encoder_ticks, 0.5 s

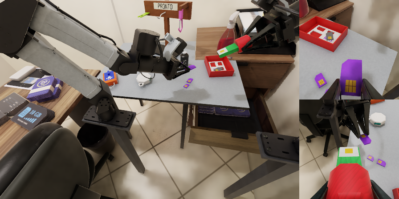R joints 11 85 69 -78 -56 -94, 207 -129 217, -20 81 -55, 98 22 -3, 40. L joints -50 68 17 27 7 -3, 206 39 124, 50 -76 -41, -81 -58 9, 24. Camera -241 4 438, 62 29 -73, 28 -95 -14
2170,3018,2833,1156,1407,983,40,1483,2818,2236,2353,2123,2015,24

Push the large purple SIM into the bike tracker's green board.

2170,3018,2833,1156,1407,983,33,1525,2794,2278,2414,2377,2112,18
